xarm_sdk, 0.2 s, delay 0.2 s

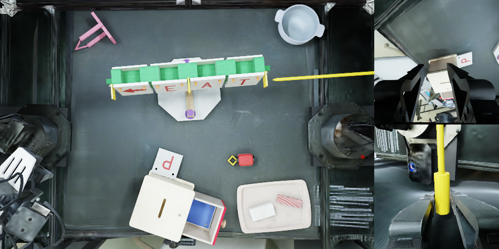R 158 -597 257, -49 21 -84, 87 5 -50, 17. L -99 306 292, -14 -19 -97, 83 -55 -1, 31. Camera 4 -9 862, 4 1 -100, 0 -100 -1
right.set_servo_cartesian([158.1, -597.1, 256.7, -149.6, -11.8, 86.2])
right.set_gripper_position(228)
left.set_servo_cartesian([-98.9, 306.3, 291.6, -179.3, 13.8, 56.7])
left.set_gripper_position(432)

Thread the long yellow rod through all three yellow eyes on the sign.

right.set_servo_cartesian([156.6, -591.9, 253.7, -149.0, -12.2, 86.6])
right.set_gripper_position(0)
left.set_servo_cartesian([-98.9, 306.4, 291.8, -179.4, 13.8, 56.7])
left.set_gripper_position(441)
